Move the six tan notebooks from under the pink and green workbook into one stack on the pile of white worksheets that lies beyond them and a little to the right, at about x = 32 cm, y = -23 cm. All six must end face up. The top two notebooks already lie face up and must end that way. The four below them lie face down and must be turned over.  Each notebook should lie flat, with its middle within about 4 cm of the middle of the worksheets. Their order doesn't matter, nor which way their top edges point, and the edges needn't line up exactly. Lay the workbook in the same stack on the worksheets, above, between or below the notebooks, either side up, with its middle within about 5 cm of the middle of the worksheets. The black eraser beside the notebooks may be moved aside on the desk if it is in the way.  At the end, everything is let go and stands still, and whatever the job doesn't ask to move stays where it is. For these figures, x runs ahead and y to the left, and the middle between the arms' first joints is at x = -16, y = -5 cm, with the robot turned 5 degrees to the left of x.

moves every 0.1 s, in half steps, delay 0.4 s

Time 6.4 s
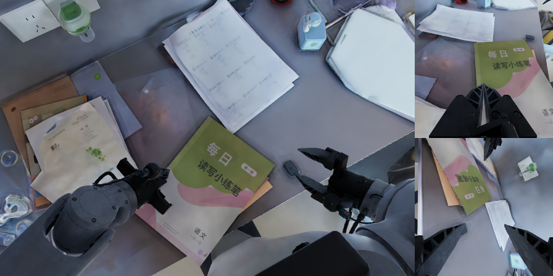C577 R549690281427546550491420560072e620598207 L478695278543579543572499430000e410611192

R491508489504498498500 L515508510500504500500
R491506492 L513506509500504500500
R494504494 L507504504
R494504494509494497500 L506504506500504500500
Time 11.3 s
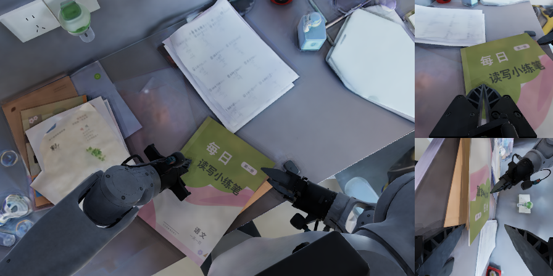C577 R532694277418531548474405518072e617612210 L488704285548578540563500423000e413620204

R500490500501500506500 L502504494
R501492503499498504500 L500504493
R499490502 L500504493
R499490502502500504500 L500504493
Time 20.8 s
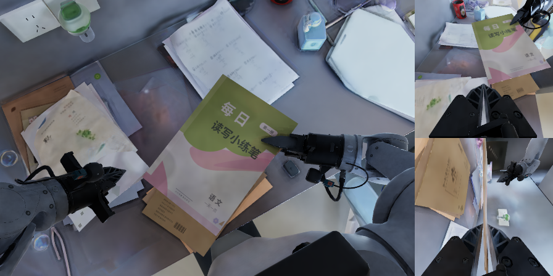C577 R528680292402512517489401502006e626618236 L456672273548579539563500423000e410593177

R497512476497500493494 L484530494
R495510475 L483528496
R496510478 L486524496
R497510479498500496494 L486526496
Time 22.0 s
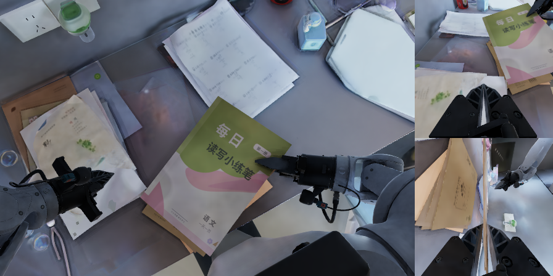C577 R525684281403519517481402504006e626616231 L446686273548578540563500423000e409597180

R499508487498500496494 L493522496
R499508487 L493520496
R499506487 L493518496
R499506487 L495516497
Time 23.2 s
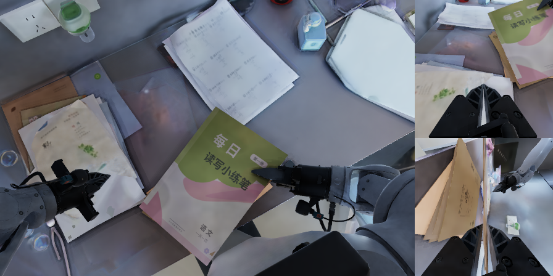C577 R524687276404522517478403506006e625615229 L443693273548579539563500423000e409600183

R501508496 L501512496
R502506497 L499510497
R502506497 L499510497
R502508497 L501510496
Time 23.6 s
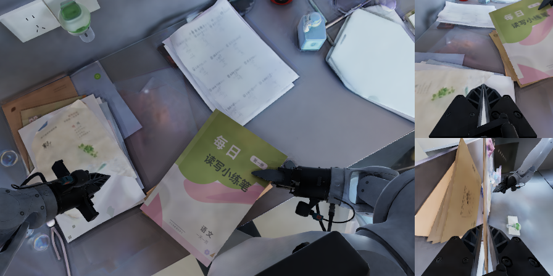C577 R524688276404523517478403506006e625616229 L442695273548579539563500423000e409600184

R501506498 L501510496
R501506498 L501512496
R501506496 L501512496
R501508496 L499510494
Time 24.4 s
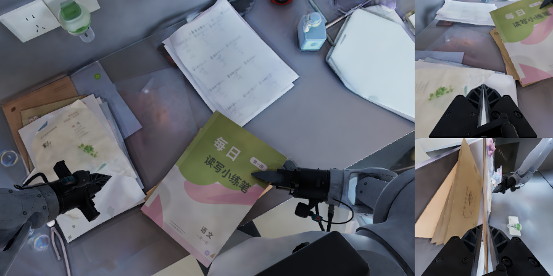C577 R524690275404522517478403506006e625616229 L442697273548579539564500423000e409601184

R502504497 L501506496
L501506496
hold
hold
hold
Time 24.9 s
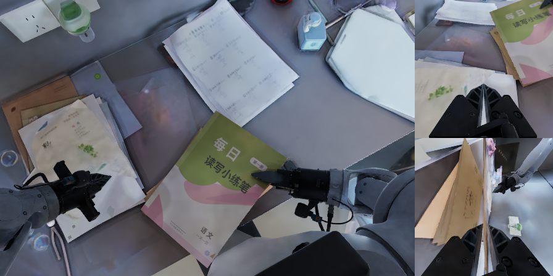C577 R524690275404523517478403505006e625617229 L442697273548579539563500423000e409601185

hold
L500502500
L500504500
L500506500
L500506500
L500506500
L500506500
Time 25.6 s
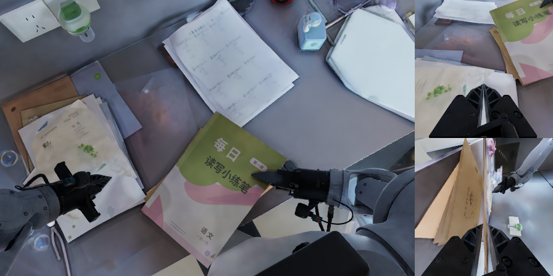C577 R524690275404523517478403505006e625617229 L442698273548579539563500423000e409602185

L500506500
hold
L500504500
L500504500
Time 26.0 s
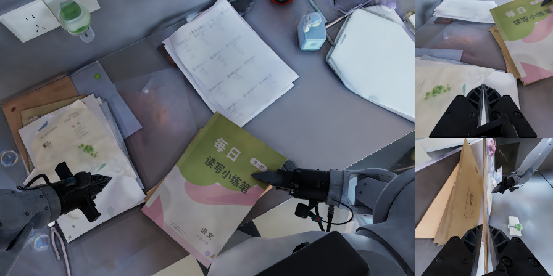C577 R524690275404523517478403505006e625617229 L442699273548579539563500423000e409602185

L500506500
L500504500
L500504500
L500506500
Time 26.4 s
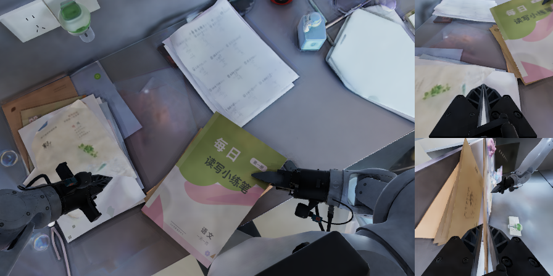C577 R524690275404523517478403505006e625617229 L442700273548579539563500423000e409602186

L500506500
L501506498
L500506500
L500504500
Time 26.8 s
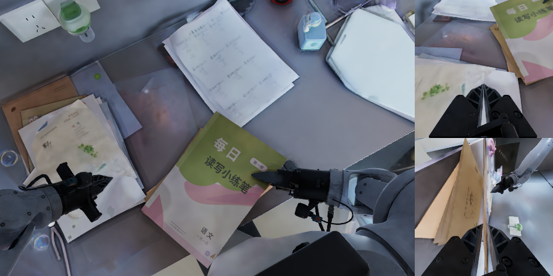C577 R524690275404523517478403505006e625617229 L442701273548579539563500423000e409603186

L500504500
L500506500
L500506500
L500506500
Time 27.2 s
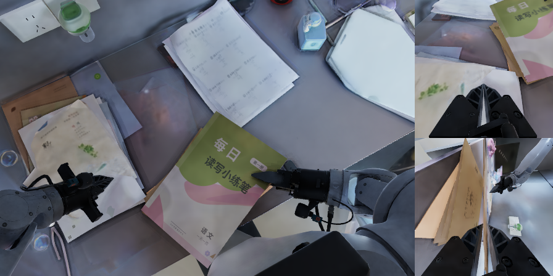C577 R524690275404523517478403505006e625617229 L442702273548579539563500423000e409603186

L498506499
L500500500
L500500500
hold
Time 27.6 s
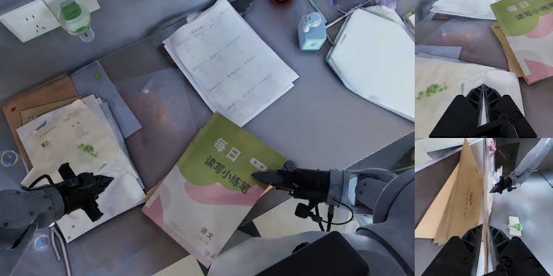C577 R524690275404523517478403505006e625617229 L442703273548578539563500423000e409604187

hold
R503490507501502503494 L500496500
R506478513501502506494 L500492500
R507474519503504507494 L500488500
R506474516504504508494 L497486501502502501500
R503484509501502506494 L498488503
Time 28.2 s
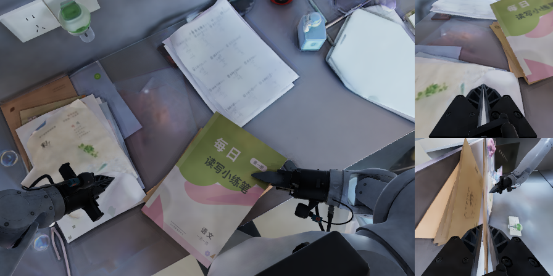C577 R525690275404522518479402506006e625616229 L442703273548579539563499423000e409604187

R503490517501502506494 L489488509500498500500
R504492527502502504494 L480486516500496500500
R504492534504504505494 L473486518501494503500
R502492533503504507494 L473486518501494503500
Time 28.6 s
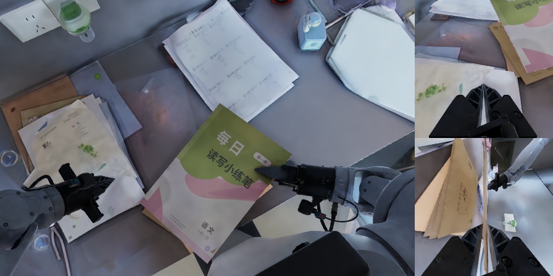C577 R526685278404517520483402505006e625615229 L443702272548579538563500422000e409603186

R502492533503502507494 L476484518500494500500
R501490534504502505494 L473484518500494500500
R503490535504504505494 L473486518499494502500
R502490533503504507494 L475486519
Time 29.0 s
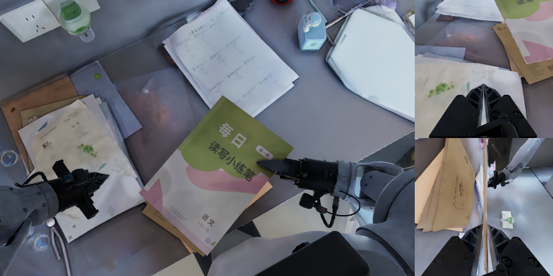C577 R527684283403513522488401504006e625617230 L438699275546579540565499424000e409603187

R502494523 L486488514502496501500
R502496523 L481494514
R504498529502504501494 L477496516500494500500
R504498537503506502494 L471496522499492502500
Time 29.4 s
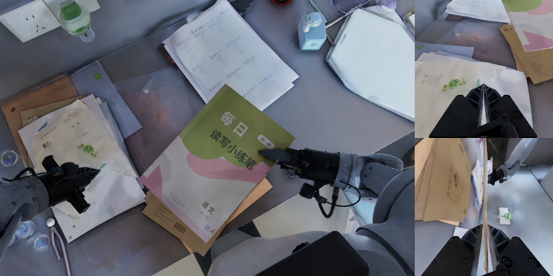C577 R527682288403509525491400503006e624619232 L434697277545580540568499426000e409602187

R504498534502506501494 L474494521499494502500
R504496534501506503494 L474494521502494501500
R504498534501506503494 L472496520502494501500
R504498534503506502494 L473496518499494502500
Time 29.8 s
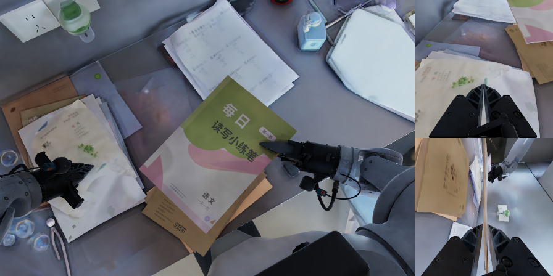C577 R528682293404508527492400502006e624620233 L430697280542580541571499429000e408603188

R502498533503506502494 L475494519499494502500
R504498534501508503494 L477494521500494500500
R504500534502508501494 L475496519500494500500
R504504534501508498494 L473496518502494501500
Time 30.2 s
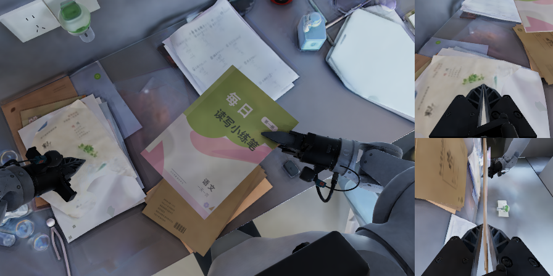C577 R529682299405507530494400502006e623622234 L425697283540581542574499432000e408603191

R506502535500508500494 L475494519501494503500
R506500535502508501494 L475494519499494502500
R504502534502508501494 L474494521500494500500
R504502534500508500494 L472496520500494500500
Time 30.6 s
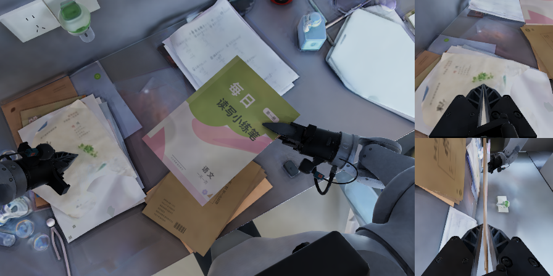C577 R530683305407506536494400503006e622625235 L420697286538582544577499436000e408604193

R506502535500508500494 L475494519500494500500
R504500527 L483494515
R504500527503506499494 L481494514502494501500
R503502531502508501494 L477496516499494502500
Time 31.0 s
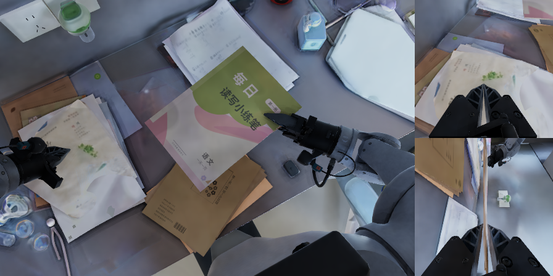C577 R531684311409506541495400503006e621627236 L415697290535582544579499439000e408605195

R504502534502508501494 L475496519499494502500
R504502534500508500494 L476494522502494501500
R504502534500508500494 L475494519500494500500
R504502534502506501494 L473494518499494502500
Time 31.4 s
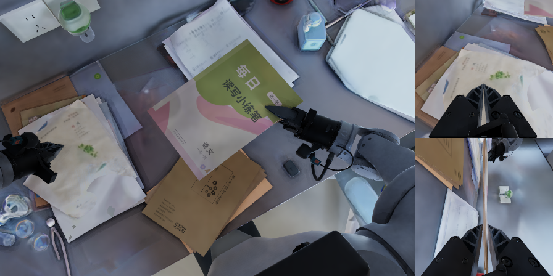C577 R532685316411506545495400503006e620629237 L411697292533583545581499442000e408606198

R506500535502508501494 L474494521501494503500
R504500534500508500494 L475494519500494500500
R502500523 L483494515
R504500527502506501494 L480494516502494501500
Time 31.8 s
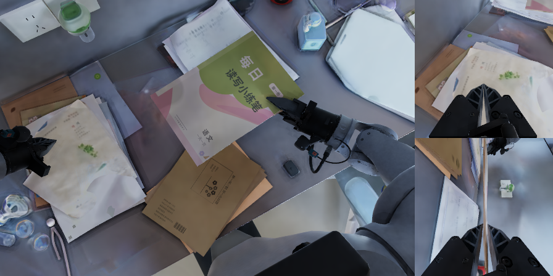C577 R533686322413506549495400503006e618631238 L406697295531583546584499445000e408606201

R506502531502508501494 L476496518502494501500
R504502534500508500494 L472496520499494502500
R504500534500508500494 L474496521499494502500
R504500534502508501494 L476496522500494500500
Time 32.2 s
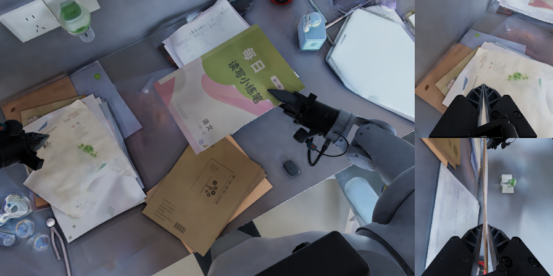C577 R534687327415506553495400504006e617633239 L402697297529584547586499448000e408607204

R504502534502508501494 L475496519500494500500
R504502534500508500494 L474494521502494501500
R503500531500506500494 L475494519502494501500
R502500526 L479498517
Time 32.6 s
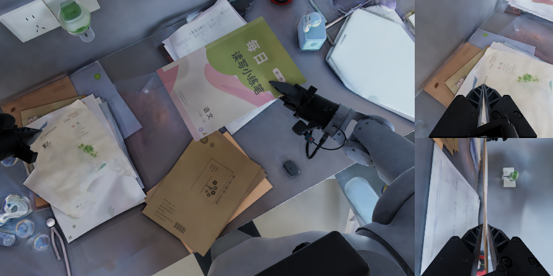C577 R535687332418506557495400504006e615635240 L397697300526584547587499451000e409608207

R503502521499502497494 L482502517
R502502518 L484502516
R501500517499500497494 L486502514
R501500517 L487502513
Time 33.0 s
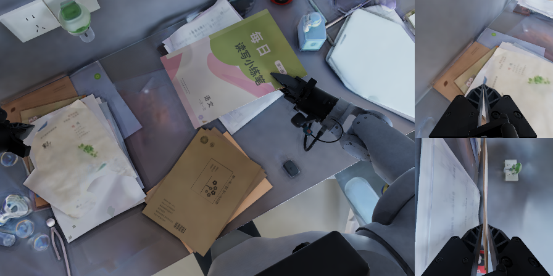C577 R536688337420507560495400504006e614637242 L392697303524585548589500455000e409609211

R502500516498500499494 L486502510
R502500516 L489502509
R501500513499500497494 L490502508500498500500
R499500512 L492500509
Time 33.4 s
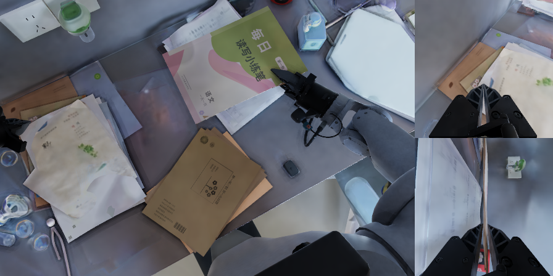C577 R537690340421509560493400505006e614637243 L390698306524584548589500455000e411610215

R499498512 L492500509
R499498512 L493500507
R501498510498500499494 L494500506
R501498510 L494498506
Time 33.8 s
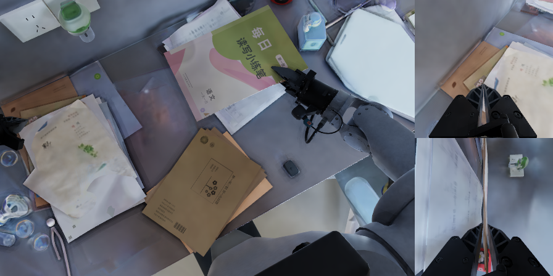C577 R537691342421511560491401507006e614637245 L387699307524584548590500456000e412611219

R499496509 L496498507
R499496509 L494500506
R499498509 L494500506
R499498509 L494498506
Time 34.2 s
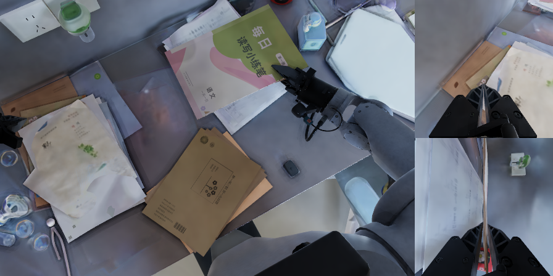C577 R537691343421512560490401508006e613638246 L386700308524584548590500456000e412612221

R500498507498500499494 L496498507
R500498507 L496498507
R500496507 L497498505
R501496510 L494498506
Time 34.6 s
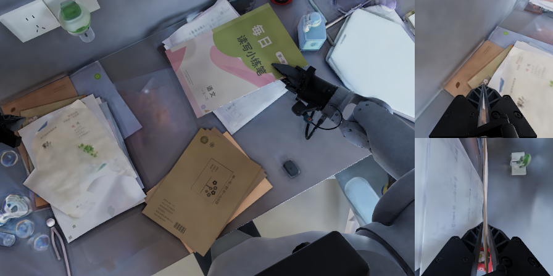C577 R537691344421512560490401508006e613638246 L385700309524584548590500456000e413612223

R501498510 L494500506
R499498509501500498494 L494498506
R500496507 L497498505
R498496506 L498498503
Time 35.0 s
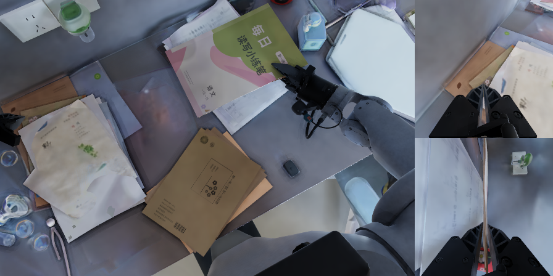C577 R538692344421514560490401509006e613638247 L385701309524584548590500456000e414613225

R498496503
R498496503
R499496504
R498496503
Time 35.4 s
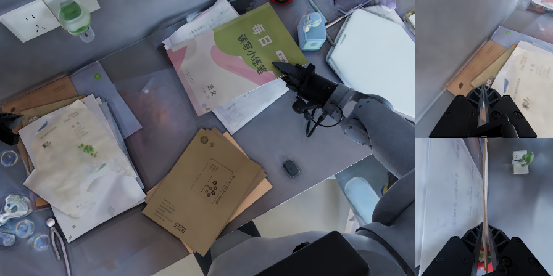C577 R538692345421514560489401509006e613638247 L384701310524584548590500456000e415613227

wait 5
L501504498
L501506498
L501506498
L502508497
L504510498
L504510498
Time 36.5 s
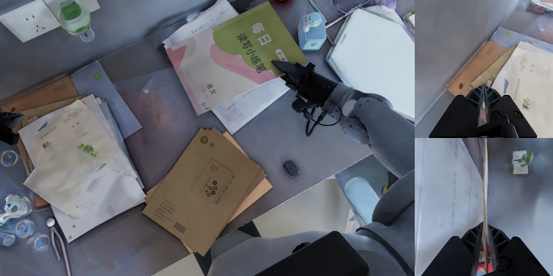C577 R538692345421514560489401508006e613638248 L384701310524584548590500456000e415613227

L504510498
L502508497
L502508497
L501508498
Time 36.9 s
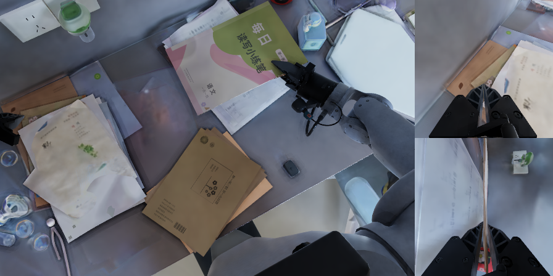C577 R538692345421514560489401508006e613638248 L384702310524584548590500455000e415613227

L503508499
L503508499
L504510498
L504508498
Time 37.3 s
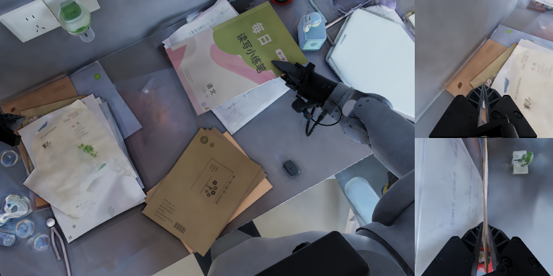C577 R538692345421514560489401508006e613638248 L384702310524584548590500455000e415614227

L503508499
L503508499
L504508498
L502508497
